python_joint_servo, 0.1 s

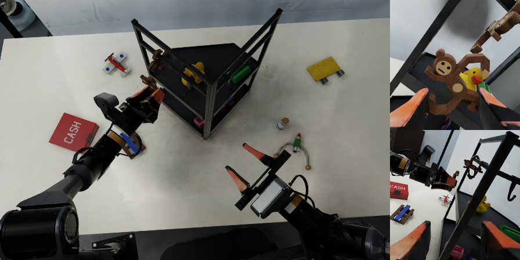R joints 67 66 -14 45 -49 -51, 199 -47 256, 76 65 -8, 63 -69 37, 58. L joints -5 99 -32 43 -64 -59, 404 146 212, 76 -65 -2, -49 -59 64, 52. Camera 73 59 874, 31 -2 -95, -8 -100 -1
right.servo_j([1.169, 1.144, -0.250, 0.788, -0.854, -0.893])
right.gripper.move(0.058)
left.servo_j([-0.081, 1.722, -0.562, 0.756, -1.113, -1.033])
left.gripper.move(0.052)

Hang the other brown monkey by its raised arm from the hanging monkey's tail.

left.servo_j([-0.078, 1.718, -0.566, 0.744, -1.123, -1.021])
left.gripper.move(0.046)
